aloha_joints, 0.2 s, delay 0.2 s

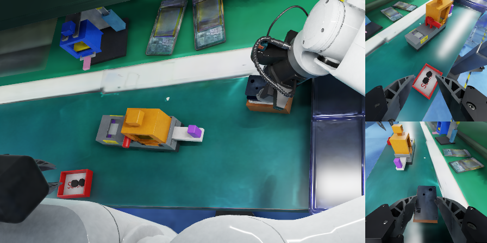R joints -22 -31 -5 -100 46 13 38, 389 -77 75, 7 70 -71, 100 -10 1, 44. L joints 28 35 17 -112 -42 -10 -41, 173 411 80, 38 -45 -81, -77 -64 0, 45. Camera 19 -339 817, 32 48 -82, 17 -88 -45
[0.491, 0.614, 0.301, -1.956, -0.735, -0.182, -0.722, 0.58, -0.382, -0.539, -0.079, -1.752, 0.800, 0.221, 0.657, 0.56]

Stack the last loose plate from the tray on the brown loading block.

[0.491, 0.614, 0.301, -1.956, -0.735, -0.182, -0.722, 0.59, -0.406, -0.560, -0.086, -1.717, 0.798, 0.193, 0.653, 0.00]
